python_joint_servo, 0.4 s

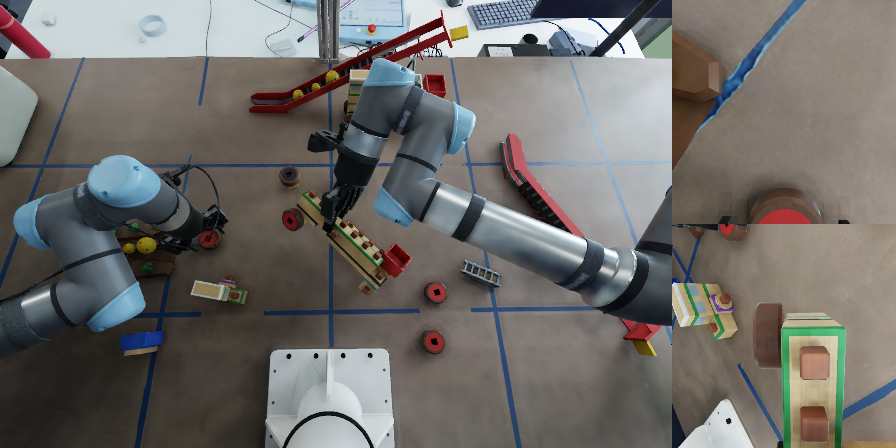R joints 37 -42 71 -78 157 16, 379 -9 118, -60 33 -73, 52 -54 -67, 32. L joints -32 -105 -100 -107 -112 -104, 382 302 19, -1 1 -100, 59 -81 -1, 72. Camera 184 -5 699, 32 -2 -95, -3 -100 1
right.servo_j([0.643, -0.731, 1.243, -1.358, 2.739, 0.287])
right.gripper.move(0.032)
left.servo_j([-0.558, -1.829, -1.751, -1.860, -1.950, -1.816])
left.gripper.move(0.072)

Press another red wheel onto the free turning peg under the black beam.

right.gripper.move(0.000)
left.servo_j([-0.553, -1.828, -1.736, -1.886, -1.950, -1.823])
left.gripper.move(0.032)
